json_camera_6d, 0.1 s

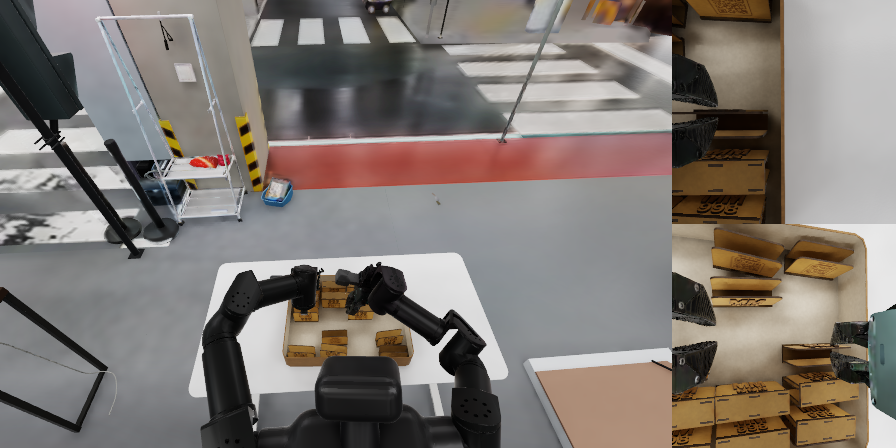R 46 326 1204, -39 63 67, 1 -73 69, 16. L -125 344 1258, -8 69 72, 0 -72 69, 11. Camera 1249, -1 -69 -72
{"right": {"position": [0.046, 0.326, 1.204], "rotation": [-0.921, -0.276, -0.275, 0.013, -0.726, 0.687], "gripper": 0.016}, "left": {"position": [-0.125, 0.344, 1.258], "rotation": [-0.997, -0.058, -0.059, 0.001, -0.722, 0.692], "gripper": 0.011}}

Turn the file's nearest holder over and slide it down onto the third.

{"right": {"position": [0.017, 0.342, 1.195], "rotation": [-0.919, -0.281, -0.276, 0.013, -0.721, 0.692], "gripper": 0.014}, "left": {"position": [-0.133, 0.326, 1.232], "rotation": [-0.997, -0.013, -0.069, -0.038, -0.731, 0.681], "gripper": 0.049}}
